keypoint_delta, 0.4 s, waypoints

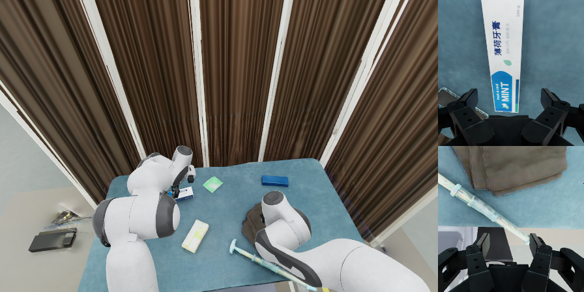R 248 960 355, 24 96 -14, 95 -20 24, 55. L -270 1027 688, -33 94 -1, 28 9 -96, 85. Camera 1138, -1 71 71, 100 1 0

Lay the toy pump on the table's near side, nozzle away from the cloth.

R488539493524490463506498523 L499523518494500500492496499
